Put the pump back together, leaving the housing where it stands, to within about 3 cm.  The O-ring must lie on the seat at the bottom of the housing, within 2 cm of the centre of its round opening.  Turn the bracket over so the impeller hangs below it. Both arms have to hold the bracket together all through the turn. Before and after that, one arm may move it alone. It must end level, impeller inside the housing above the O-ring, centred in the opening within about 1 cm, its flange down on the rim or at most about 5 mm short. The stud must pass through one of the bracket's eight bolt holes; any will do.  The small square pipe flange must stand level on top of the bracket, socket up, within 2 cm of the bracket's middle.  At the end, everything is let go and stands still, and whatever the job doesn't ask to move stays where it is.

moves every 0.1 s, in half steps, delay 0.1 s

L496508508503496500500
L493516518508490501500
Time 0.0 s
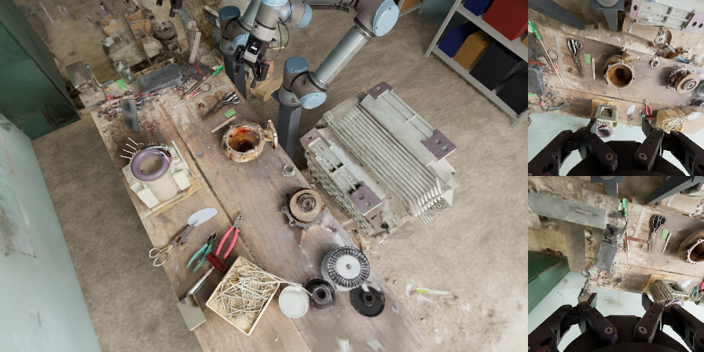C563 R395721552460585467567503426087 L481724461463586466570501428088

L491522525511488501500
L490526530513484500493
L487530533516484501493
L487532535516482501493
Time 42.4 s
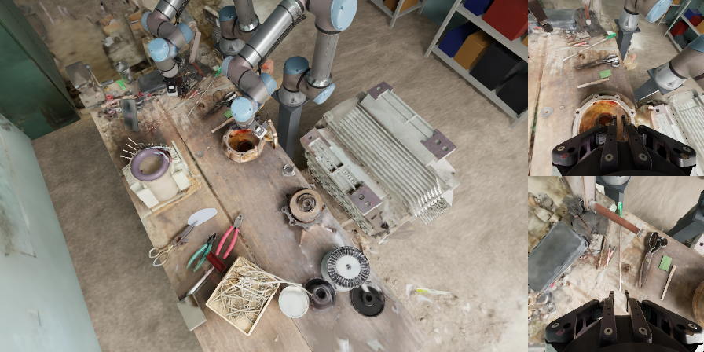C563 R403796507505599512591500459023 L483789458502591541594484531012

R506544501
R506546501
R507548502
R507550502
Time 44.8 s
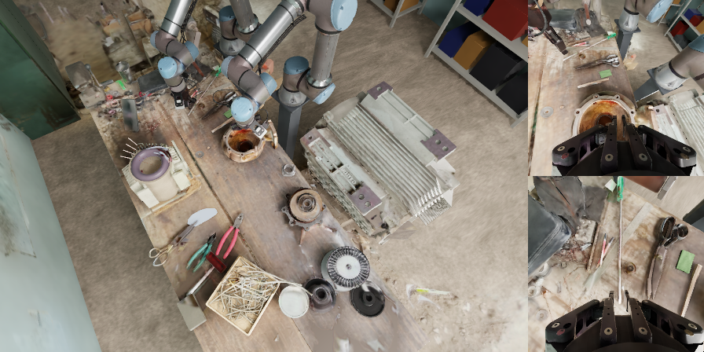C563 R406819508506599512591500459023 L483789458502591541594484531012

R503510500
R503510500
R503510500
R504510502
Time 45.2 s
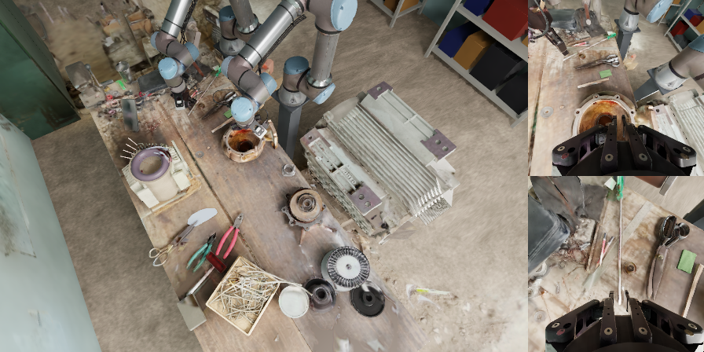C563 R406820508506599512591500459023 L483789458502591541594484531012

R504510502
R503510500
R503510500
R503510500
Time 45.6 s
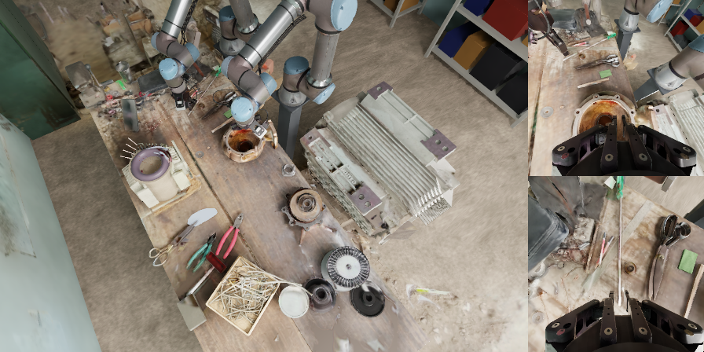C563 R406821508506599512591500459023 L483789458502591541594484531012

R503508500
R501506502
R501504502
hold
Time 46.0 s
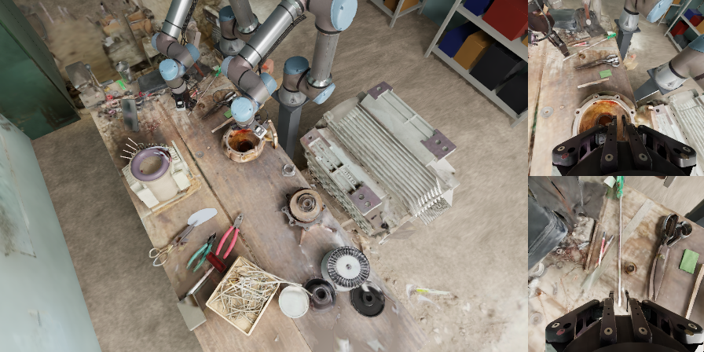C563 R406822508506599512591500459023 L483789458502591541594484531012

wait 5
R500506497
R500510497
R499514496
R499514496
R499514496
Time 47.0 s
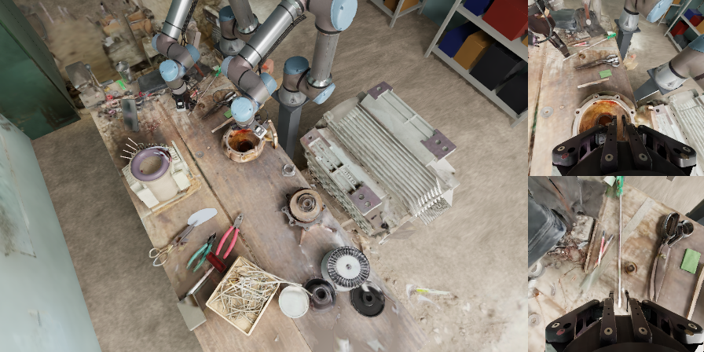C563 R406823508506599512591500459023 L483789458502591541594484531012

R499514496
R501512494
R502512496
R502510496
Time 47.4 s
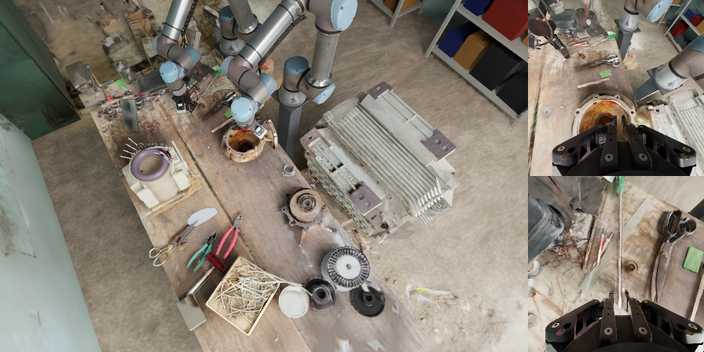C563 R406825508506599512591500459023 L483789458502591541594484531012

R500510497
R500508497
R500506497
R500506497
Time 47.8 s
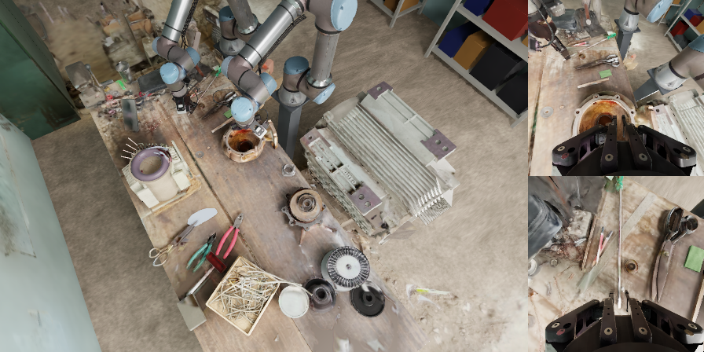C563 R406826507506599512591500459023 L483789458502591541594484531012

R500506497
R500506497
R500508497
R500508497
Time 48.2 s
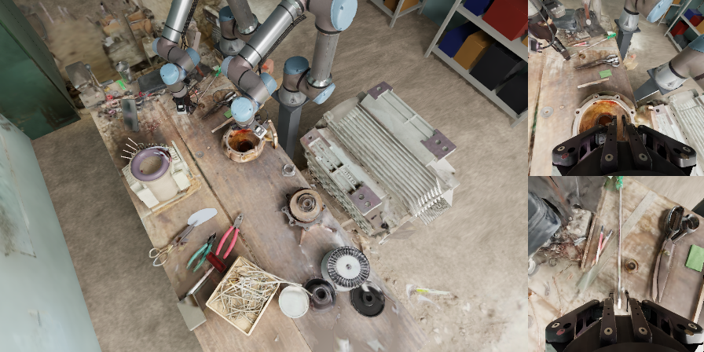C563 R406827507506599512591500459023 L483789458502591541594484531012

R500508497
R500508497
R500508497
R500506497500498500477
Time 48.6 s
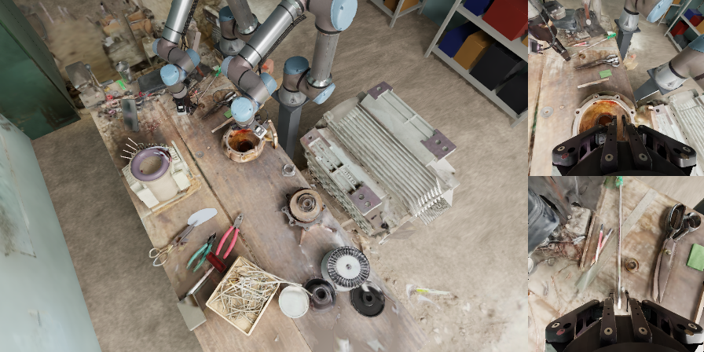C563 R406828507506599512591500459023 L483789458502591541594484531012

R500504497500498500477
R502502499500498500477
hold
R500500500500500500490
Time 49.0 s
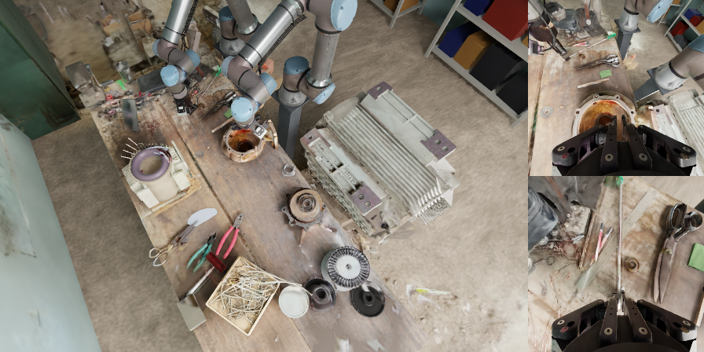C563 R406828507506599512591500459006 L483789458502591541594484531012

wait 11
R497486500497500502496
R496474501492502503496
R486468505492504503496
R479466511491508505496
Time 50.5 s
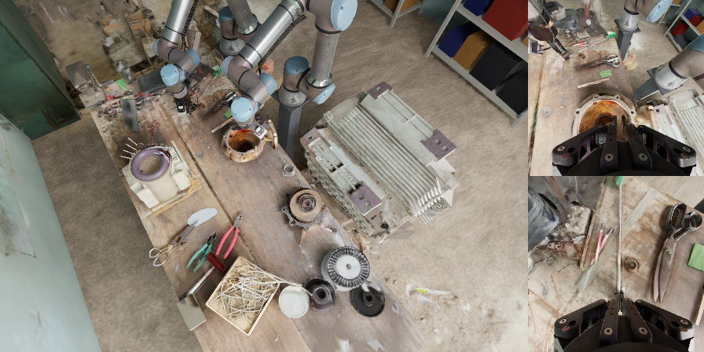C563 R406827507505599512591500459003 L483789458502591541594484531012

R477474513492508503496
R469482516495510504496
R466488518497512502496
R462492519498514501496
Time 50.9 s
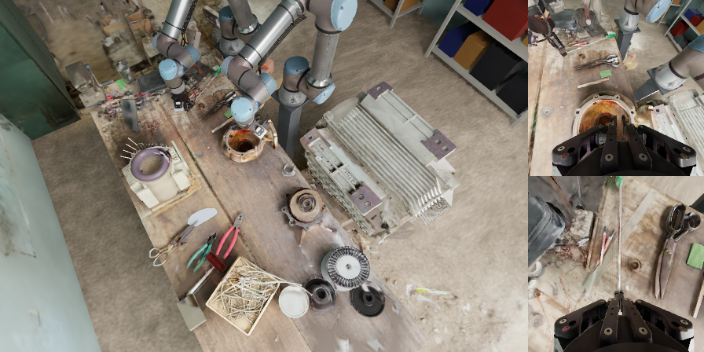C563 R403824508504600508590500456003 L483789458502591541594484531012

R460494521498514501496
R459496522498514501496
R460496523500514500496
R460498523500514500496
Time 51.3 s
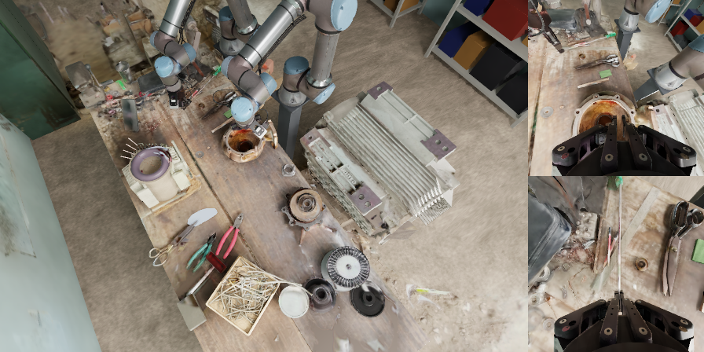C563 R398824511504600508587500451003 L483789458502591541594484531012

R463498524500514500496
R466498524500514500496
R470498520500512500496
R473500518500512500496
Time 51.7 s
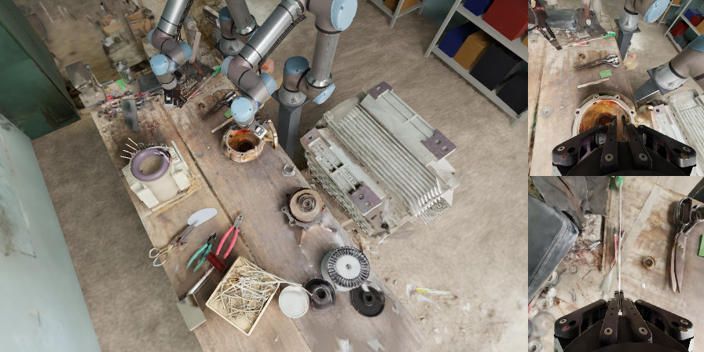C563 R394823514505600508584500446003 L483789458502591541594484531012

R476500518500510500496
R478500517500510500496
R479500516500508500496
R481500512500508500496
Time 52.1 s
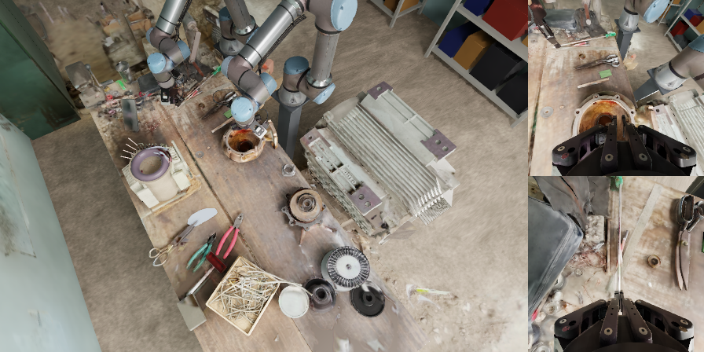C563 R391824516505600508581500442003 L483789458502591541594484531012

R483500511500506500496
R486498508
R490502507
R492506506502502499496
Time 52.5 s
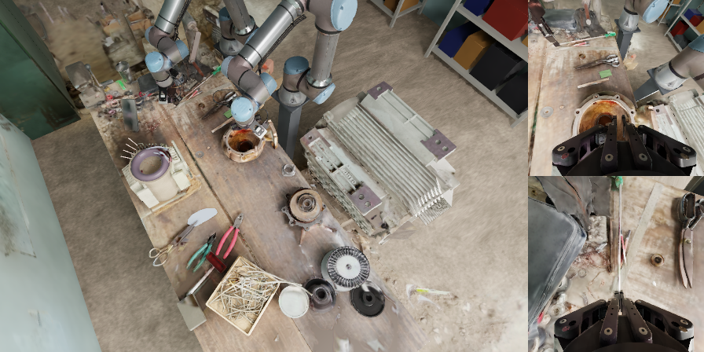C563 R388824517505600508580500440003 L483789458502591541594484531012

R494508505
R495510504503502498496
R495510504
R496508501
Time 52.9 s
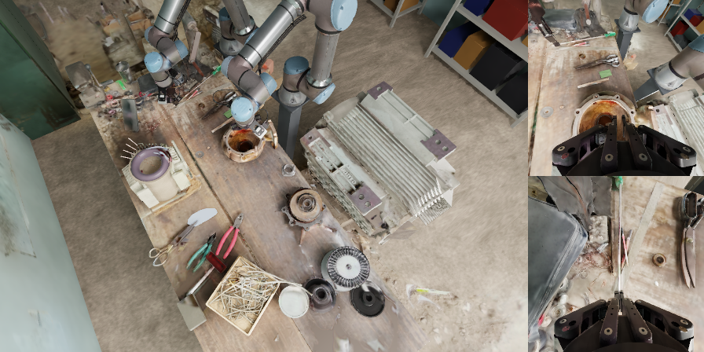C563 R388825518506599508579500439003 L483789458502591541594484531012

R496508501
R496508501502502499496
R498508501
R498508501
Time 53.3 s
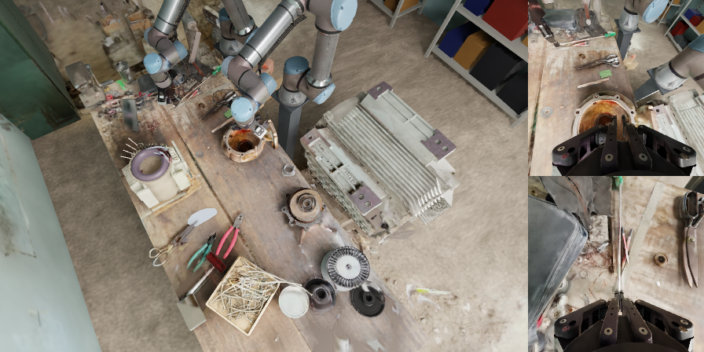C563 R387826518507599509579500439003 L483789458502591541594484531012

R498508501502500499496
R499508498
R499508498503500498496
R499508498
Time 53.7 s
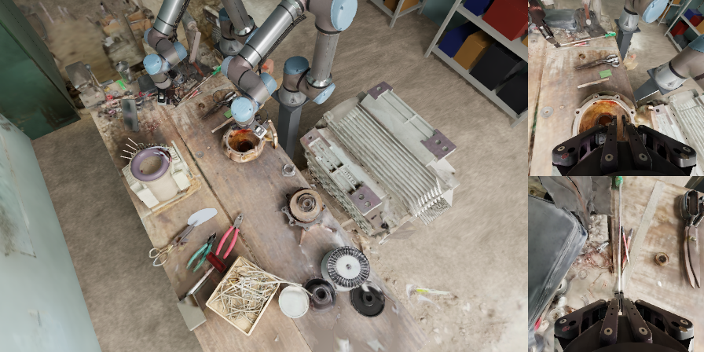C563 R387827518507599509579500438003 L483789458502591541594484531012

R499508498
R500508500
R500506500
R500504500
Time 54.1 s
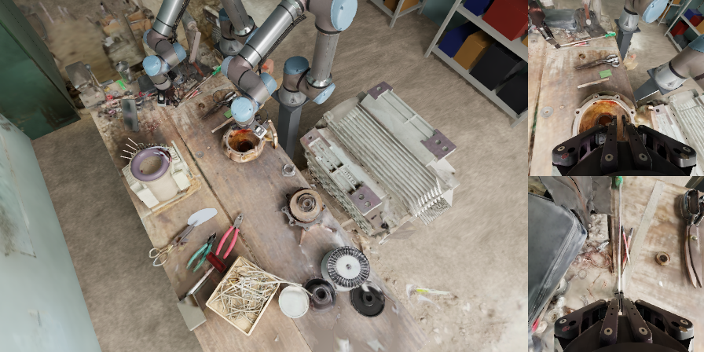C563 R387828518508599510579500438003 L483789458502591541594484531012

hold
hold
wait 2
R499500498502500499514 L507498490499494498506
R500500500502500499512 L513498480499488498506
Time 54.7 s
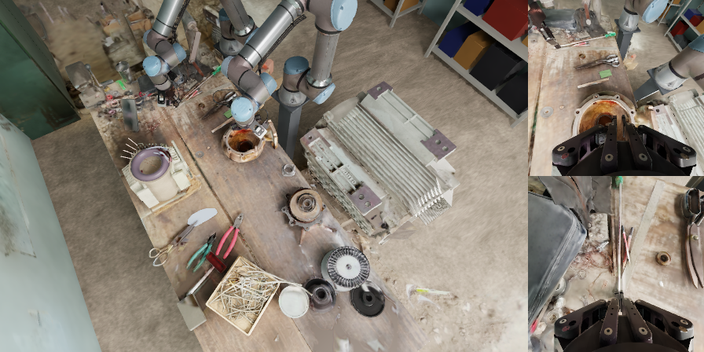C563 R387828518508599511579500438003 L483789458502591541594484531012

R500500500502500499512 L520498470498484497506
R500500500500500500512 L518498471498486497506
L521498469498484497514
L523498467496484495510
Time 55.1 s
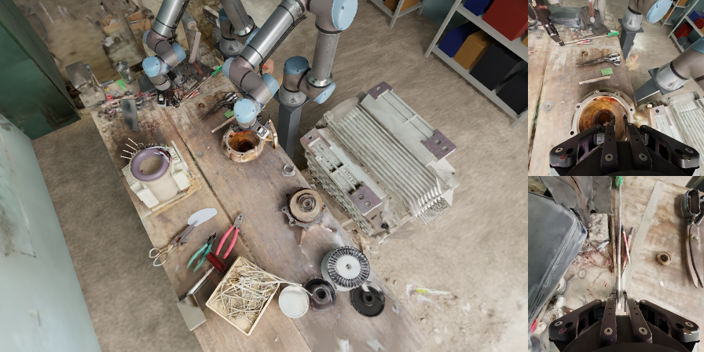C563 R387828518509599511579500438015 L485788456501592540592484536018

L525498463496482495511
L526498462495480496510
L528498461495478496505
L529498460495478496500
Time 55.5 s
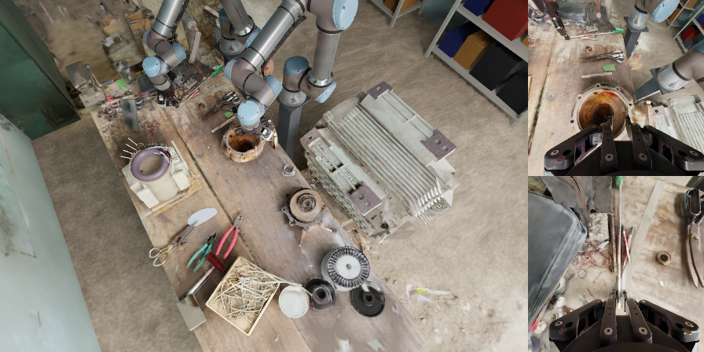C563 R387828518508599511579500438015 L488788452499592539589483543028

R502492499 L528498458496478495511
R502484499 L528498458496478495511
R500476497 L528498458496478495511
R500472497 L528496458496478495511
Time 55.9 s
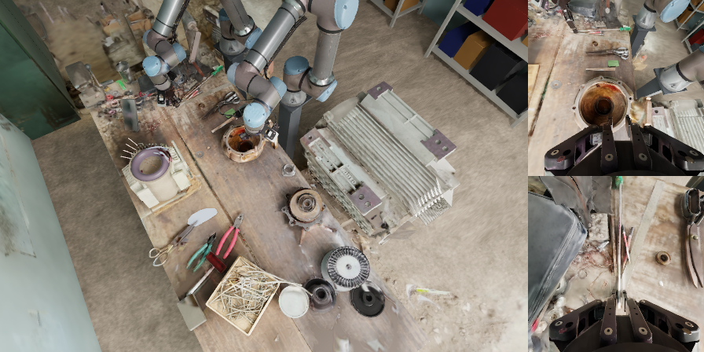C563 R387828518508599511579500438015 L491788447497593537584482551031

R499470496 L528496458495478496505
R498468497 L530496457494478495500
R498476497 L523498467495484496500
R499472496 L523498467496484495511
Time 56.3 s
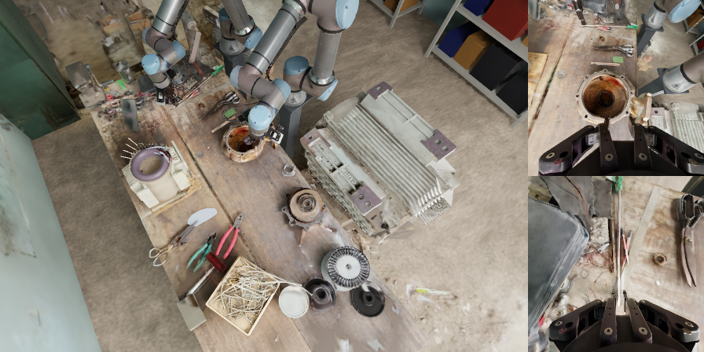C563 R387824518508599511579500438015 L495787442496594535579482559039

R499468496 L523498467496484495511
R501462494 L526498465496482495511
R501458492 L528498461496480495511
R501456492 L529498460496480495505
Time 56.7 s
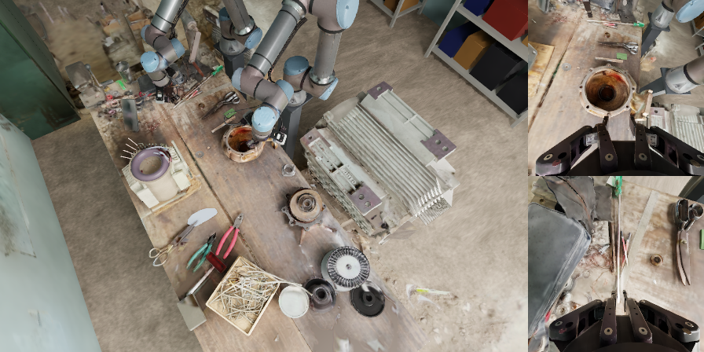C563 R387821518508599511579500438015 L498787438495594533574481564047

R501454492 L529498460495478496500
R501464494 L523498467498484497500
R501464492 L520500470496484498511
R501462492 L521500471498486497511
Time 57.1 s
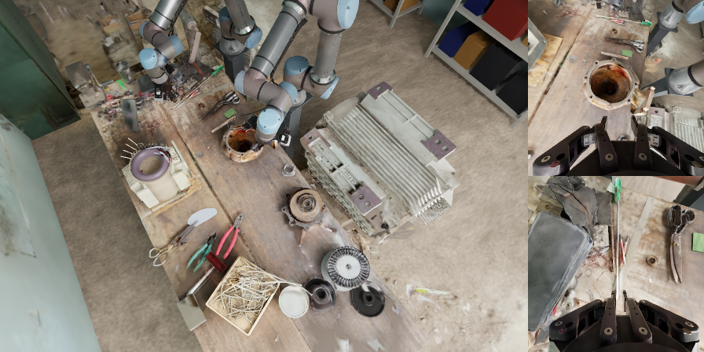C563 R387816517508599511579500438015 L501787434494595531568481570050

R503458490 L520500470498486497511
R503454488 L521498469498484497511
R503452488 L523498467496484495505
R503450488 L523498467496484495500
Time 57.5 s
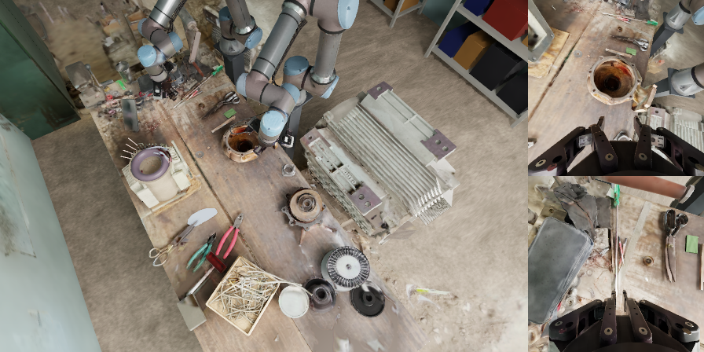C563 R387811516508599511579500438015 L503786430493595529564482575061

R503450488 L523498467495484496500
R504452489 L522498470496484498500
R504452489 L521498469496484498511
R504452489 L521498469498484497511
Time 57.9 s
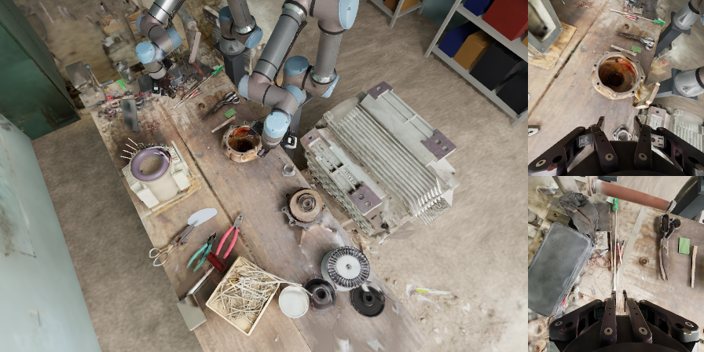C563 R388806515508599511579500438015 L506786427493596527559482579061

R505450486 L523498467498484497511
R505450486 L523500467496484495511
R505450486 L523500467496482495505
R505450486 L523500467496482495500
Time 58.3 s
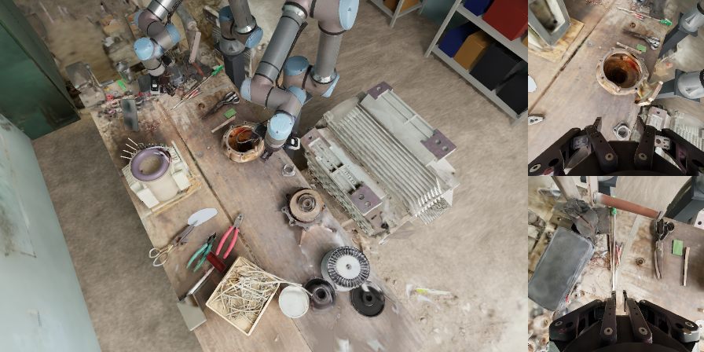C563 R388800513508599511579500438015 L508786423492596526553482583072

R503450488 L523498467498482497500
R504452489 L522498470498484497500
R504452489 L523498467496484498511
R504452489 L524500466495484496511
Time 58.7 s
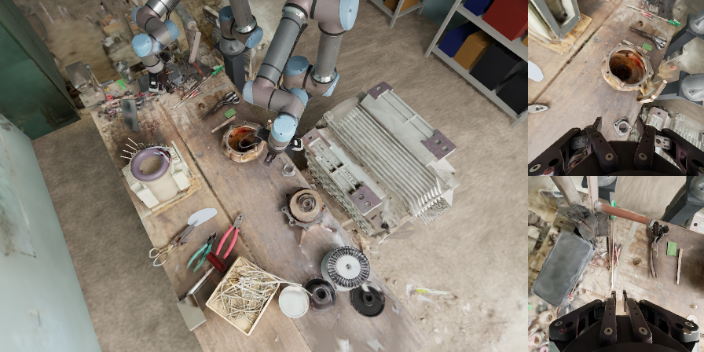C563 R389794512508599511579500438015 L511785419492597524547483587072

R505450486 L526500465495482496511
R505450486 L528500464496482495511
R505450486 L526500462496480495505
R505450486 L526500462496480495500
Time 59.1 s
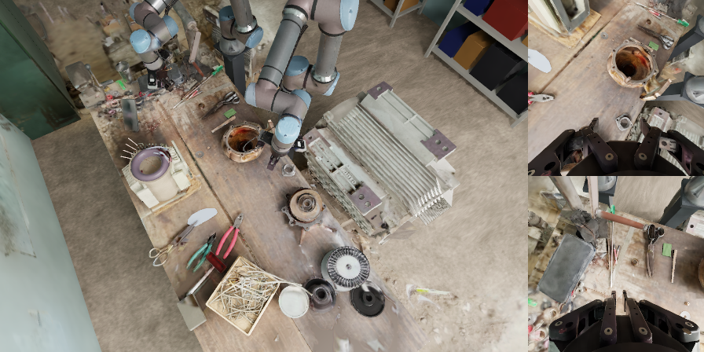C563 R389789511508599511579500438015 L514785415492597521540484590082

R504452489 L526500465496482495500
R503458490 L526502465496482495505
R504464492 L526502462496480495505
R502468493 L528504461495480496505
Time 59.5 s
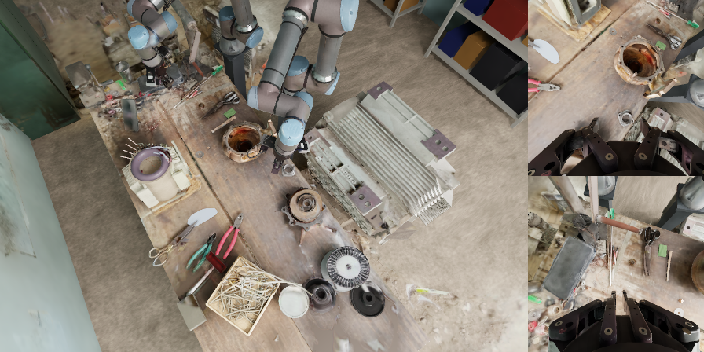C563 R390784509508599511579500438015 L517785411492598519533485593082

R502472493 L529504460495478496505
R502474493 L531504458495478496500
R502474493 L531504458495478496500
R504480495 L523502467498484497500
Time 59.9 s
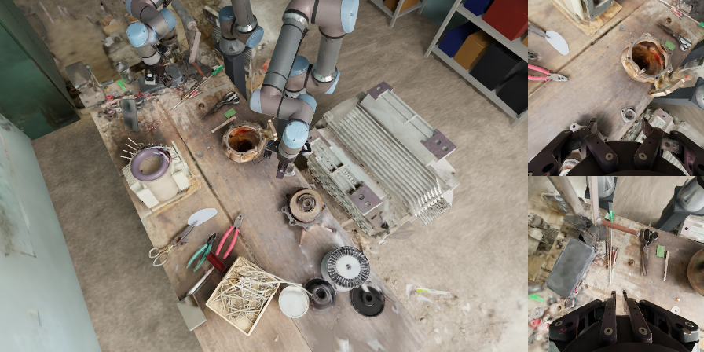C563 R390780509508599511579500438015 L520785407492598516524486596087

R502484496 L523504467498484497500
R500490497 L523504467498484497500
R500494497 L525506463496482495500
R500496497 L528506461496480495500
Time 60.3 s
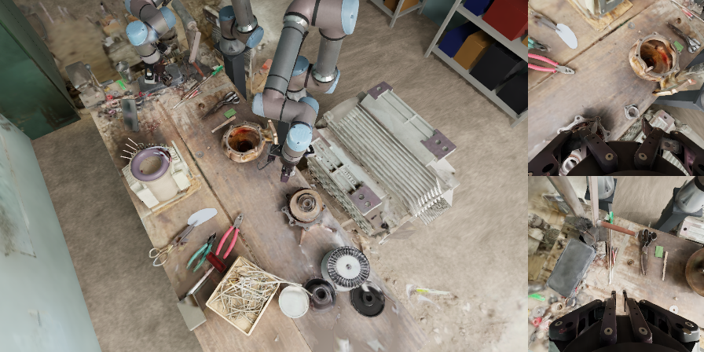C563 R390778508508599511579500438015 L523786403492599514517487598087

L529508460496480495500
L531508458496478495500
L524506469498484497500
L523506467495484496500
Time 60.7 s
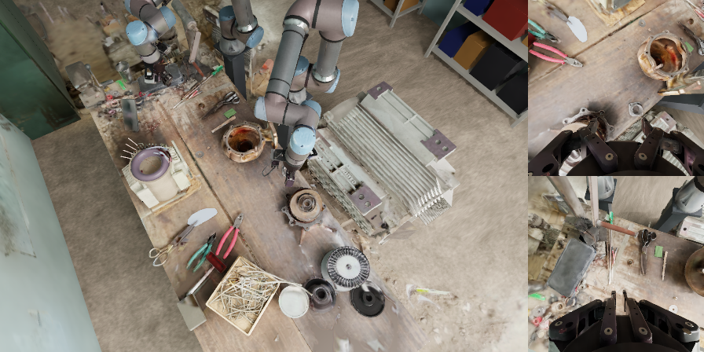C563 R390778508508599511579500438015 L527786398493599512509488599087

L523508467495484496500
L526508465495482496500
L528510461496480495500
L529510460496478495500
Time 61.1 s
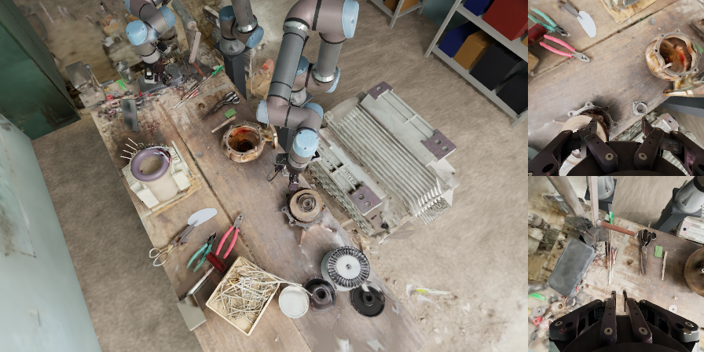C563 R390778508508599511579500438015 L529787394494599510502490600087

L531510458496478495500
L523508467498482497500
L524508469498484497500
L524508466496484498500
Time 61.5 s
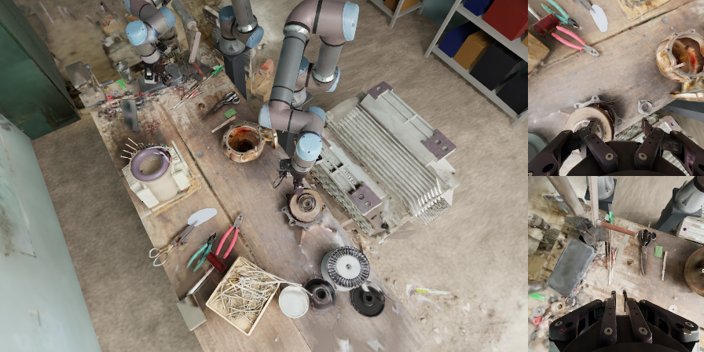C563 R390778508508599511579500438015 L533788390494600508493492599087

L526510465495482496500
L528510461495480496500
L529510460496480495500
L528510461496480495500
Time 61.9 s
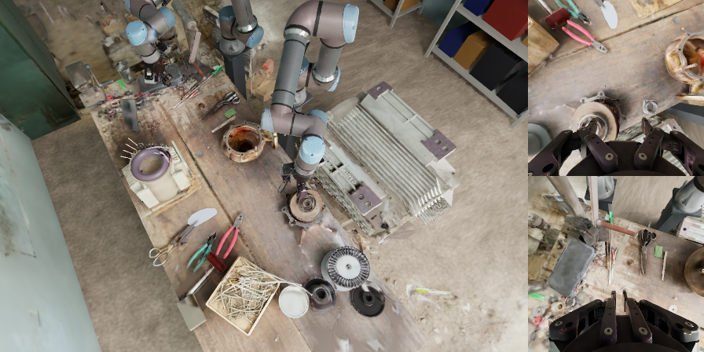C563 R390778508508599511579500438015 L536789386495600506486494599087

L524508469496484495500
L522508470498484497500
L521508471498486497500
L521508471498486497500
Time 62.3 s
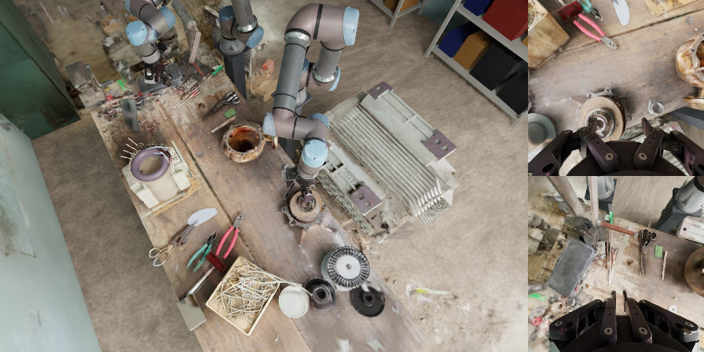C563 R390778508508599511579500438015 L538790382497600504479495598087

L520508474498486497500
L519508475498486497500
L517506477498488497500
L515506481498490497500
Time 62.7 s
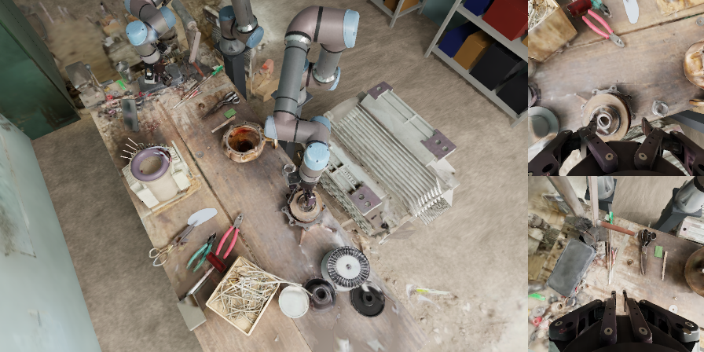C563 R390778508508599511579500438015 L541791379498600503473497596087

L514506482499490498500
L512506483499492498500
L512504483499492498500
L512504486499492498500
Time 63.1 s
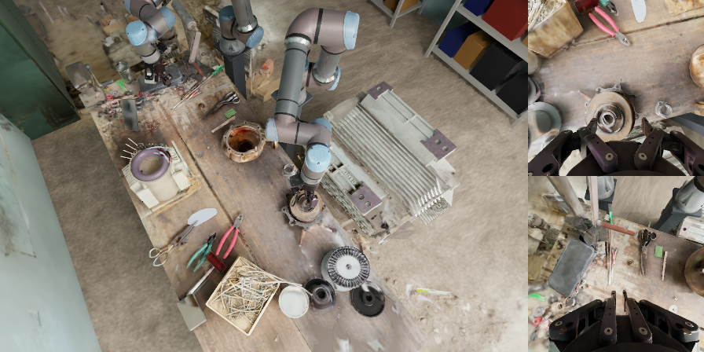C563 R390778508508599511579500438015 L542791376498600502469498595087

L509504488499494498500
L509504488
L507504490499496498500
L508504491
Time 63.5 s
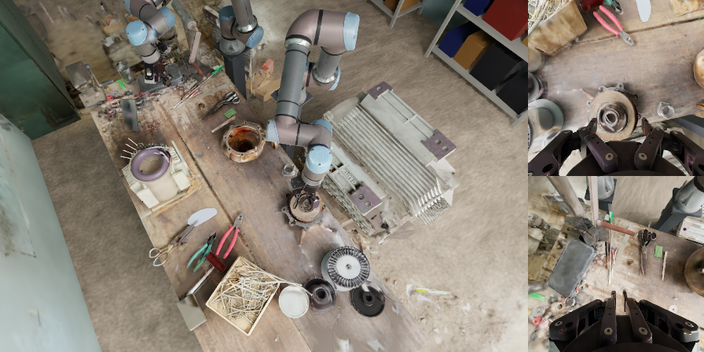C563 R390778508508599511579500438015 L543791375499600501467498594087

L507504492499496498500
L507504492
L507504492499494498500
L507504492
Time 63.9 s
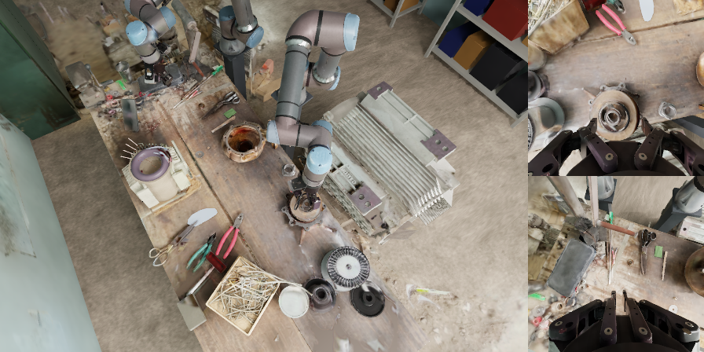C563 R390778508508599511579500438015 L544791374499600501466499594087

L507504492
L507504492
L505504491500496500500
L505504491
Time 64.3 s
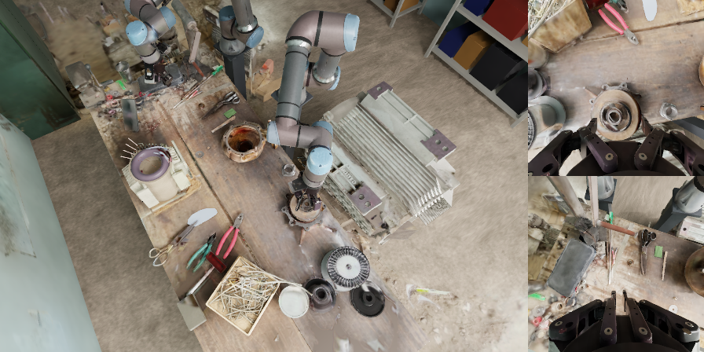C563 R390778508508599511579500438015 L545792373500600500464499593087

L505502491500496500500
L507502492
L504502495
L503502498
